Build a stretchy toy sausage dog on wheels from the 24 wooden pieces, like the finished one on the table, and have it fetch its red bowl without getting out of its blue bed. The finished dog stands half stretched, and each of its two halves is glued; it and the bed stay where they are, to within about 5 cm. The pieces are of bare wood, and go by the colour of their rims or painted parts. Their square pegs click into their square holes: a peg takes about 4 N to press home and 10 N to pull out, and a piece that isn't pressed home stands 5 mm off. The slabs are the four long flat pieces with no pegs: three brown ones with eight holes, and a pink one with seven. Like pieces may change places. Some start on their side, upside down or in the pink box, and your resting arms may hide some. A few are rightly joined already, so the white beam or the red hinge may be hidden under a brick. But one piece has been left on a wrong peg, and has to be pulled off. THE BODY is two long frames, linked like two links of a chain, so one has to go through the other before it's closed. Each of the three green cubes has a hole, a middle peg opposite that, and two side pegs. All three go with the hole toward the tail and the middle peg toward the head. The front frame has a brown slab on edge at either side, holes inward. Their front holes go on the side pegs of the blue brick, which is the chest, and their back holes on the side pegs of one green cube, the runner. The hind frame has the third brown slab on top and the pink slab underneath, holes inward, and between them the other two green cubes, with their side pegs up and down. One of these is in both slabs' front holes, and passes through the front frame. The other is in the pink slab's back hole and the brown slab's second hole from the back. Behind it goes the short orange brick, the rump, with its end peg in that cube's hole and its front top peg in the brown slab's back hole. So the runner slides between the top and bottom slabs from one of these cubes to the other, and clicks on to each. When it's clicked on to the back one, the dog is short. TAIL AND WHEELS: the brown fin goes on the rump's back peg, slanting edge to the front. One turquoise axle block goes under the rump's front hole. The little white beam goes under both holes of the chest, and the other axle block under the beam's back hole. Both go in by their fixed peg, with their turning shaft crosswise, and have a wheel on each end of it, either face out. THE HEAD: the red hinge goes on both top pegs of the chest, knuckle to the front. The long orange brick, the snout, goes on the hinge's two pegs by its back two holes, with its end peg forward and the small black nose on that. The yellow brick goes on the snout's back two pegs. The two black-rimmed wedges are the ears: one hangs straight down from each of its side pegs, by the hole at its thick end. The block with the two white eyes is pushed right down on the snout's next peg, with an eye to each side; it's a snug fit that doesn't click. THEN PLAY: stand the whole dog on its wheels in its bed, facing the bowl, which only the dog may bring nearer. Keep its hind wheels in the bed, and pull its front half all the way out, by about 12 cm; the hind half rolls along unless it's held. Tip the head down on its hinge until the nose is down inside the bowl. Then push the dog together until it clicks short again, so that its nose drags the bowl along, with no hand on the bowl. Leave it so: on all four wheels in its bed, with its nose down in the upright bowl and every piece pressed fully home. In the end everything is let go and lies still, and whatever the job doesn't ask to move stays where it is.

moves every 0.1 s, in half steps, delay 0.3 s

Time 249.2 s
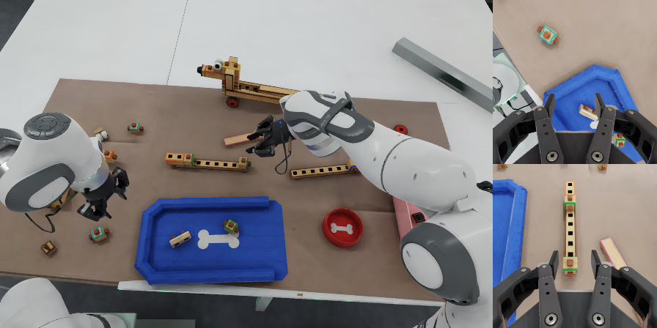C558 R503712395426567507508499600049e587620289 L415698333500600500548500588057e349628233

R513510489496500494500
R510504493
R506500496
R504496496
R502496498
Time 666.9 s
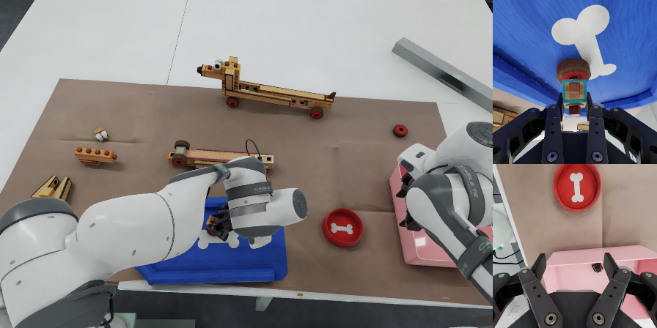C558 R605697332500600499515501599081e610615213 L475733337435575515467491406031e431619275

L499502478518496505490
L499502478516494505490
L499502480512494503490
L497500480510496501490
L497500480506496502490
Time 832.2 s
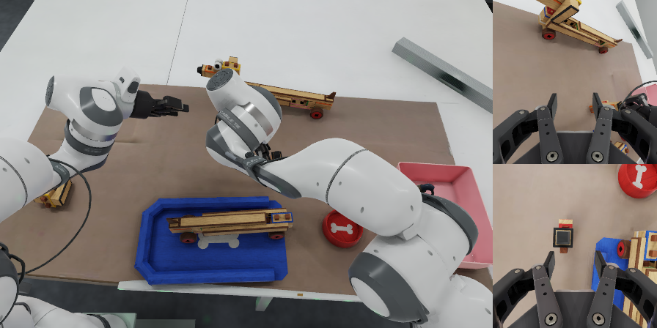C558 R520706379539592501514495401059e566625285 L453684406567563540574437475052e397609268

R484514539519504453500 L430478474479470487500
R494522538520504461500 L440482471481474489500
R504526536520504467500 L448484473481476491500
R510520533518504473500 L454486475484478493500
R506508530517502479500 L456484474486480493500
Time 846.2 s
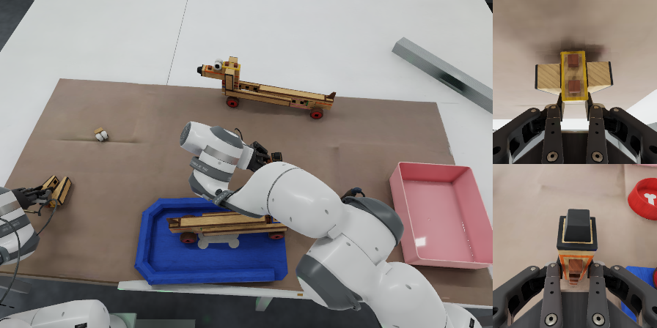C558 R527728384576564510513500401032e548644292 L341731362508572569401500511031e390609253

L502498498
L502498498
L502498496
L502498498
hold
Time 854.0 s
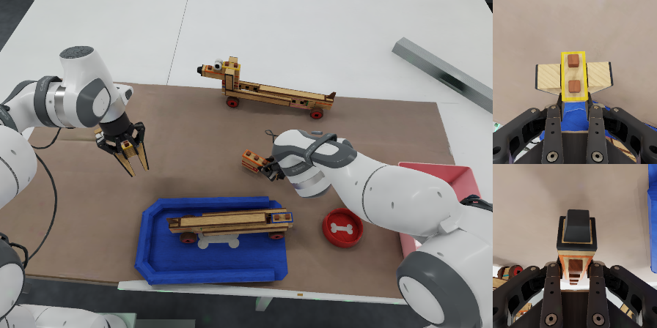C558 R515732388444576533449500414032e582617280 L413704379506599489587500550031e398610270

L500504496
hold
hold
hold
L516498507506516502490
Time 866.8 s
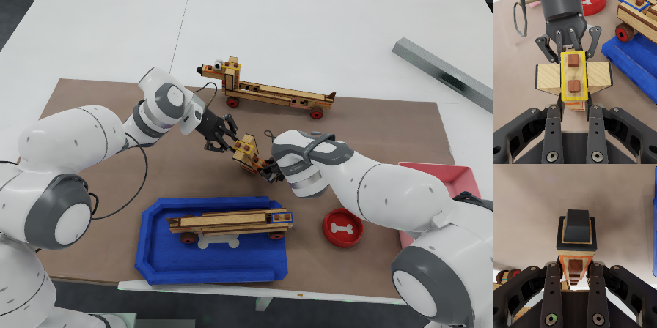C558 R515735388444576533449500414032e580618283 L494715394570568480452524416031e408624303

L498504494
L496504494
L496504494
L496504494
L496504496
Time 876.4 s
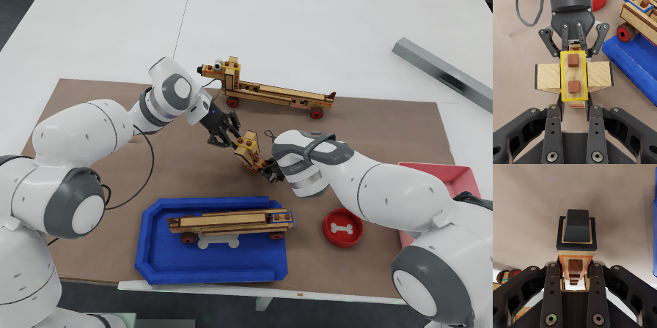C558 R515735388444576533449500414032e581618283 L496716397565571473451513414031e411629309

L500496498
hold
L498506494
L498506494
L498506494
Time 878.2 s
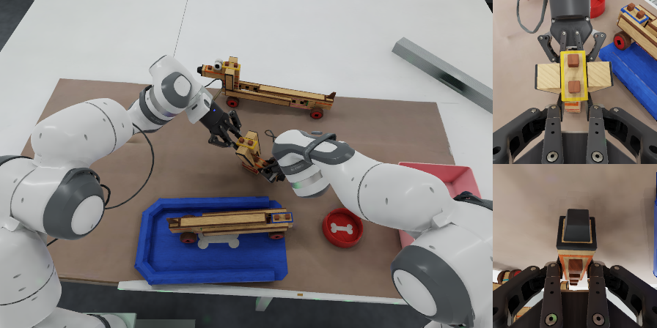C558 R515735389444576533449500414032e581618283 L496714396565570470452507413031e411629309

L501518518494502508490
L499516518496502508490
L499518516498502508490
L499518516500502508490
L497518514500502508490
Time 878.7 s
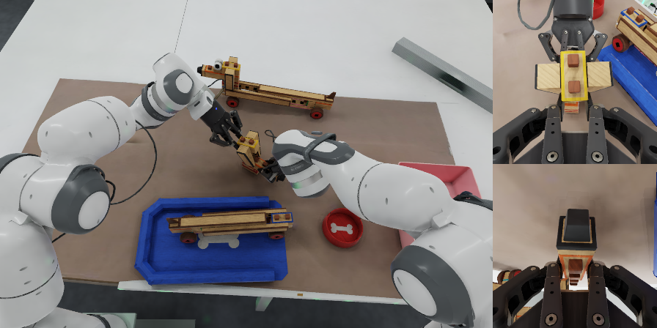C558 R515735389444576533449500414032e581618283 L497714396564569466452502412031e412632312

L499518514500502506490
L497518514
L497518512
L495518510
L496518508
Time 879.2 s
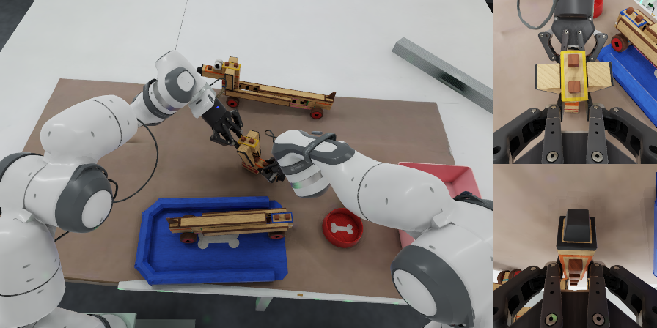C558 R515735389444576533449500414032e581618283 L497714397562570465451500413031e412633313

L496518508
L496518508
L494504502506500502490
L492490498510500499490
L490488493516498495490
L485484489523498491490
L481486477529500486490
L480486467531500484490
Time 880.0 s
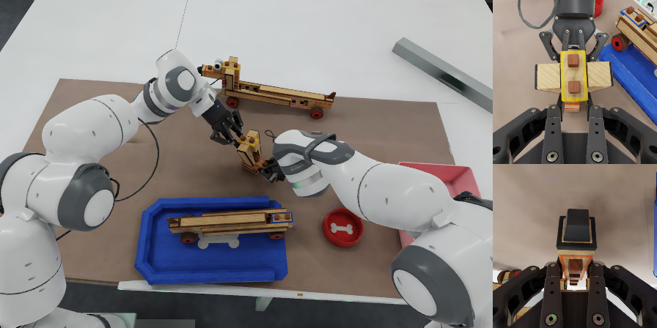C558 R515735389444576533449500414032e581618283 L497714397562570465451499413031e412634314

L480490467529498482490
L480494467529498482490
L480498467527498482490
L482500469525498483490
L484498473519498485490
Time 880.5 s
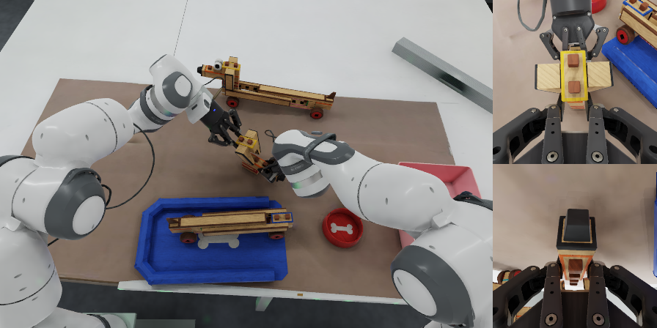C558 R515735389444576533449500414032e581618283 L496714397565571474451514414031e411629309

L489492475513498489490
L491488477510498491490
L491488478506498494490
L491488478506498494490
L491488480506498494490
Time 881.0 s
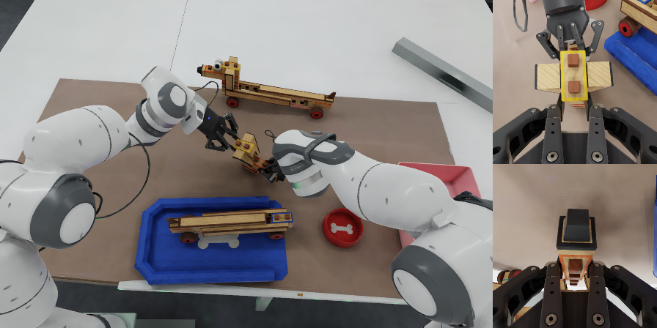C558 R515735389444576533449500414032e581618283 L495716396569570481452525416031e410625304

L491488480504498494490
L493494480
L495500484
L499506490
L502508498
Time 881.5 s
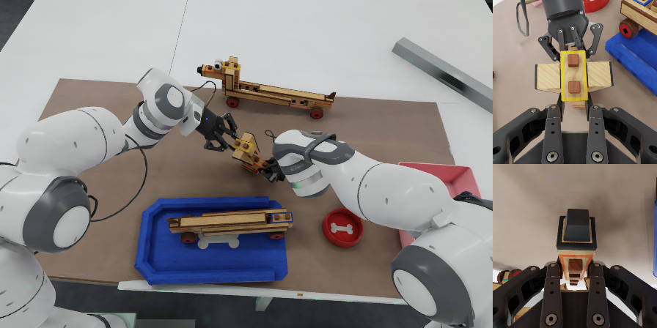C558 R515735389444576533449500414032e581618283 L494714395571569484453529417031e409623302

L504508502
L502508502
L502508502
L502508502
L502508502
L502508502
L502506502
L502506502
L502504502
hold
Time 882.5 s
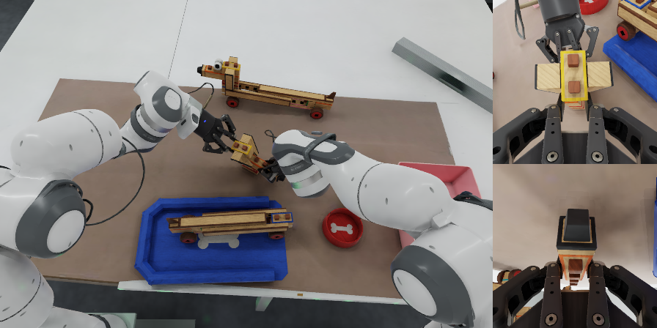C558 R515735389444576533449500414032e581618283 L493714393572568484454529416031e408622300

hold
hold
L502496502
L500494500
L500494500
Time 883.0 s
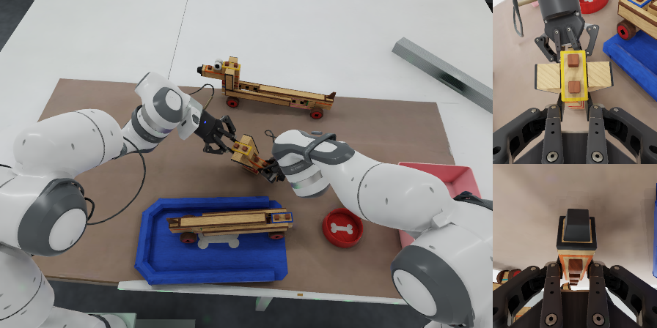C558 R515735388444576533449501414032e581618283 L493715393572568484454529416031e408622301

L500494500
L500496500
hold
hold
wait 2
L500502502502500504490
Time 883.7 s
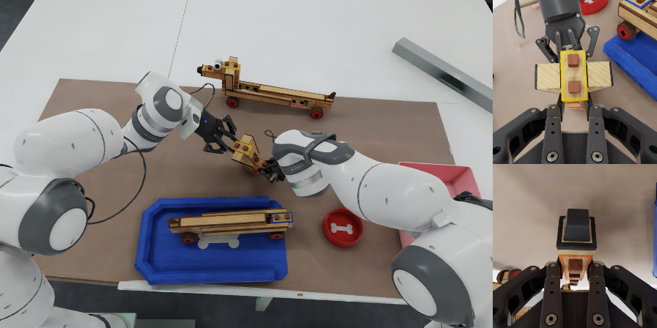C558 R515735388444576533449501414032e581618283 L494715393572568484454529416031e408622301

L502506504
L504506506
L505506510
L505506512
L505506516
L507504518498498504490
L507500522496496504490
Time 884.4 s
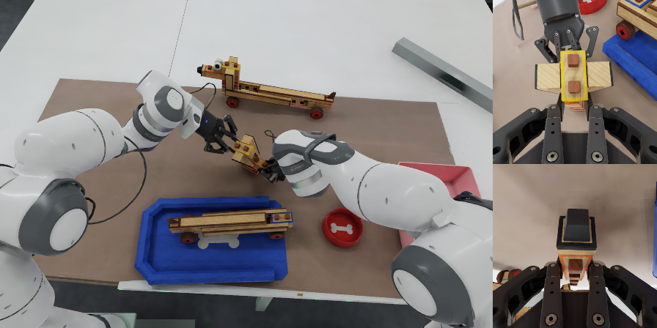C558 R515735388444576533449501414032e581618283 L494714393571568483452529417031e408622301

L507498520496496504490
L505498518496494502490
L503500514496494502490
L501500512496494502490
L501500510496494502490
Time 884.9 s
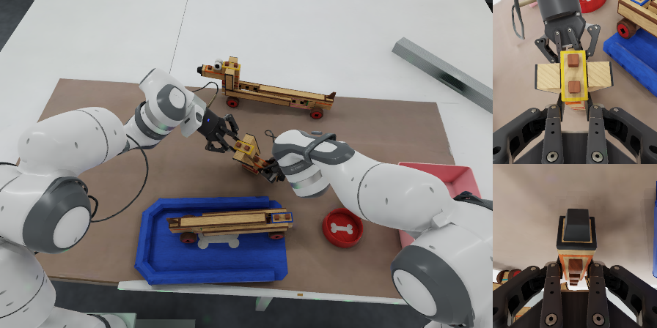C558 R515735388444576533449501414032e581618283 L495715394570569482451529418031e409623302

L501500510496494502490
L502500508
L502500506
L502500506
L502500506
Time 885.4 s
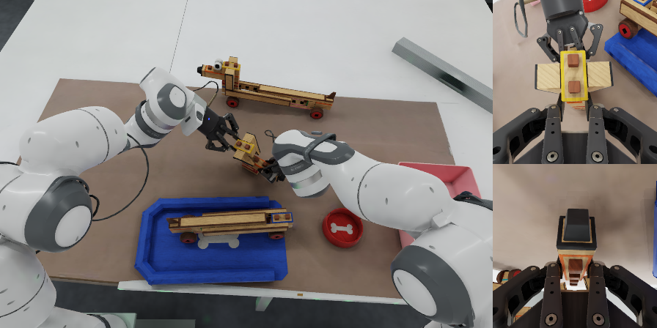C558 R515735388444576533449501414032e581618283 L495715395570569482452527417031e409624303

L500500504
hold
hold
hold
L502502504496500502490
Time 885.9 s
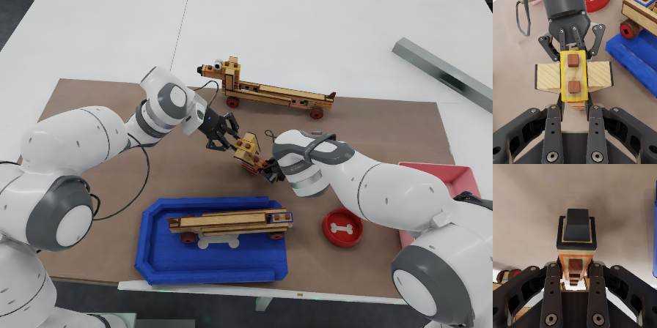C558 R515735388444576533449501414032e581618283 L495715395570569483453526416031e409624303

L502504506492500506490
L504504508486500509490
L507506510482500509490
L507508512480502509490
L509510514479502511490
L509512514479502511490
L511512511478502509490
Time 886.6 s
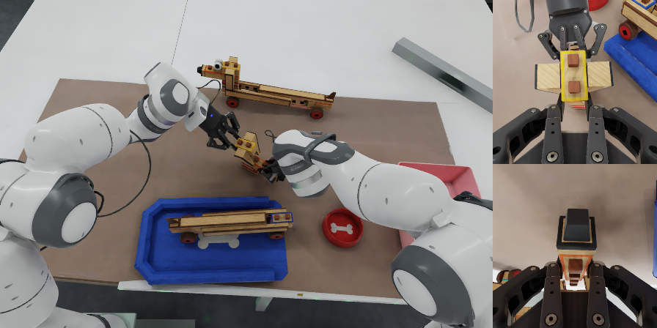C558 R515735388444576533449501414032e581618283 L496715396567571479452519414031e410626306

L510516507482500509490
L510518505487500511490
L510522501490500509490
L510526499492502508490
L510526499494502504490
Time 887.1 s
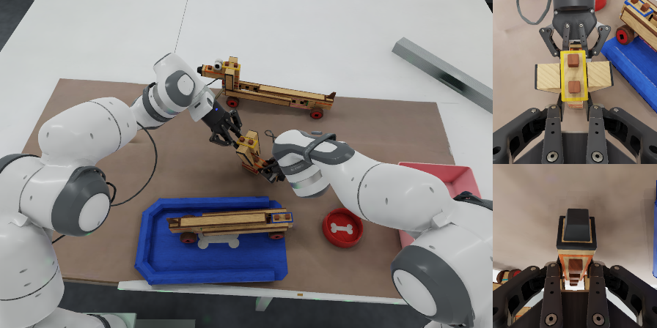C558 R515735388444576533449501414032e581618283 L496716398562572470451506413031e412631311

L508520500
L504510500
hold
hold
L500496500
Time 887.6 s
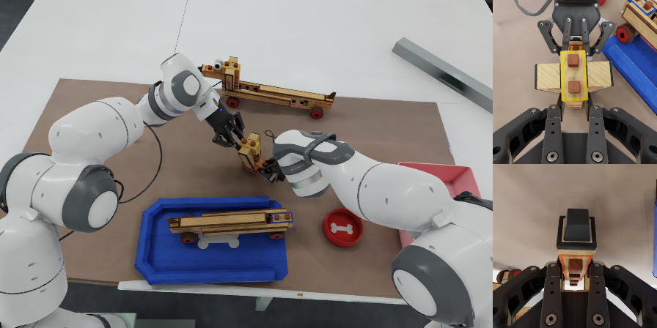C558 R515735388444576533449501414032e581618283 L498719398559574467451500413031e414634314

L500496500
L500496500
L500496500
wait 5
L500506498
L502512498
L502516498
L504522496
L504526496
L506528496
L506530496
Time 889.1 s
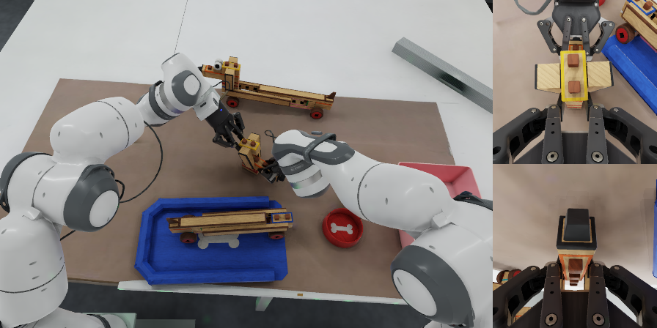C558 R515735388444576533449500414032e581618283 L498720398559573466451499413031e414635315

L508532494
L508530494
L510530493
L510532491
L510530491
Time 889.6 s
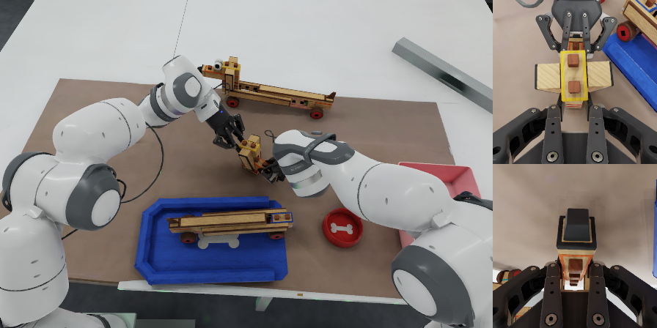C558 R515735388444576533449500414032e581618283 L498722398559573466451499413031e414636316

L508530494
L508530494
L506528494
L506526494
L506524494
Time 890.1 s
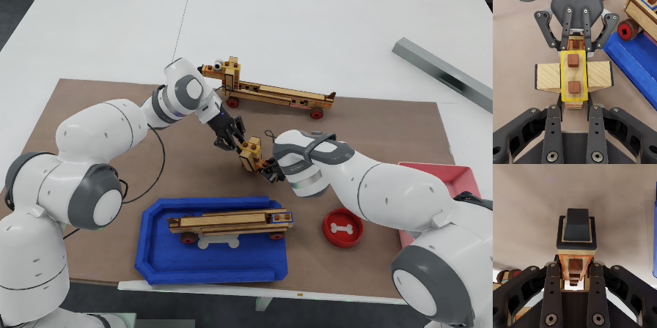C558 R515735388444576533449501414032e581618283 L499724398558573465451498413031e415637316

L506522494
L504522494
L504520496
L504514496
L500500500500500500490
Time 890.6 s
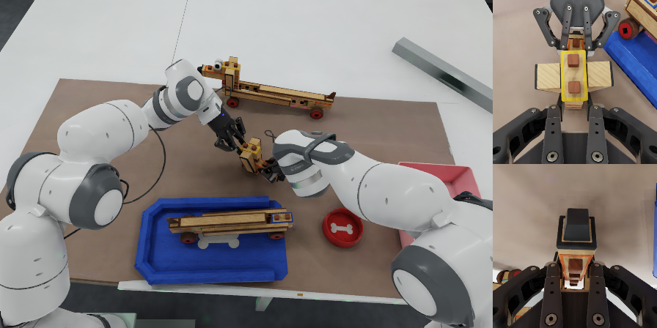C558 R515735388444576533449501414032e581618283 L499725398558573465451497413031e415637316

L500500500
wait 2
L500498498500502500490
L500498498500504498490
L504498496
L506498496500508498490
L508498494500506498490
L512496491500506498490
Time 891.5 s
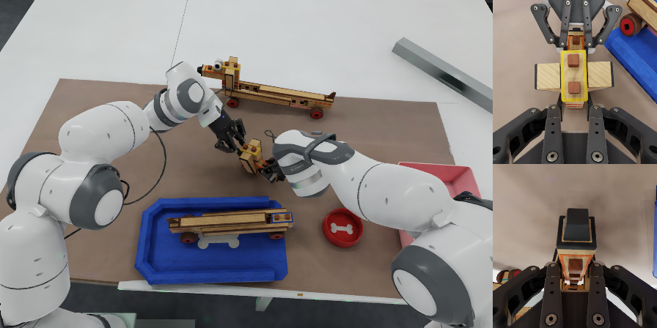C558 R515735388444576533449501414032e581618283 L499727398558574466450499413031e415637316

L514496491
L514494491
L517496489
L519496487498502500490
L521496487
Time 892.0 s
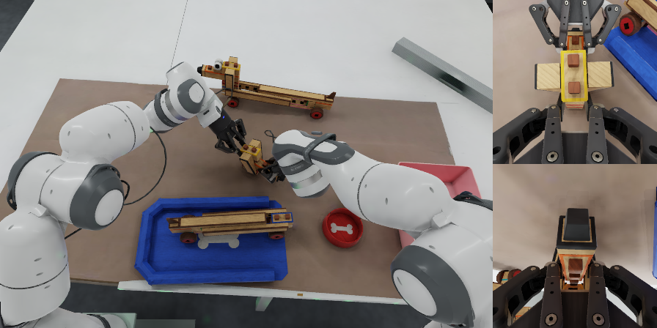C558 R515735388444576533449501414032e581618283 L499727397558574466449500414031e415637317

L521496487
L519496487
L515496489
L515496489
L515496489
L515496489
L515496489
L515496489
L515496489
L515492489500504502490
L515490489500506502490
L515488487502506506490
L515488487502506508490
L515488487505502510490
L515488487505498512490
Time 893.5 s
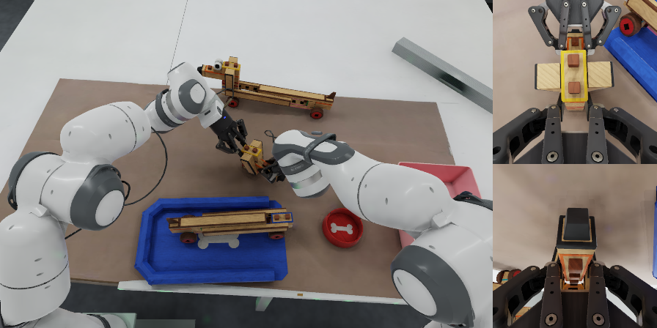C558 R515736388444576533449501414032e581618283 L500727397558574466449500414031e416637316

L515488487503496512490
L515490487503496512490
R496498498 L513490487502496508490
R496498498 L513492487500496506490
R496498498 L513492487500496506490
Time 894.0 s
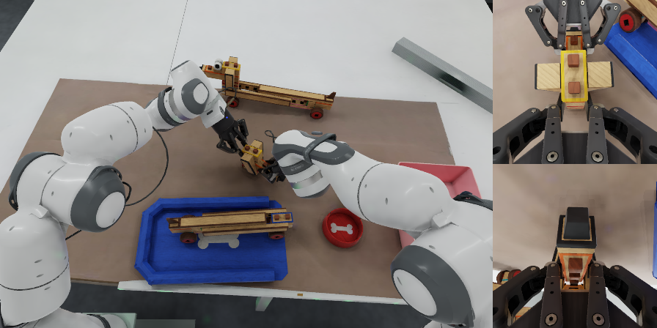C558 R516736388444576533449501414032e581618283 L500727397554577467447501415031e417637316

R496498498 L511492487500496506490
R496498498 L511492487500496506490
R494498498 L511492487500496506490
R494498498 L511492487500496506490
R494498498 L511492487498496506490
R494498498 L513498485498500506490
R494498498 L513504485498502506490
R494498498 L513504485498502506490
R494498498 L511506485501502510490
R494498498 L509508485503502512490
R494498498 L509510487503500516490
R494498498 L507510488505500518490
R494498498 L505512490505498520490
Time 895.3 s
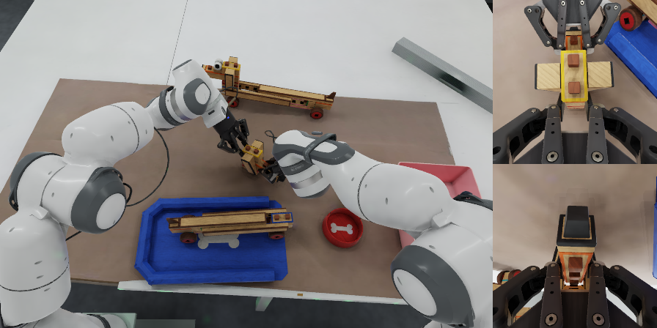C558 R516736388445576533449501414032e581618283 L501727397553579468446501416031e417636315

R494498498 L503514490507498520490
R494498498 L502514492507498520490
R494498498 L502516494507498520490
R494498498 L502516492505498516490
R494498498 L502516492505498514490
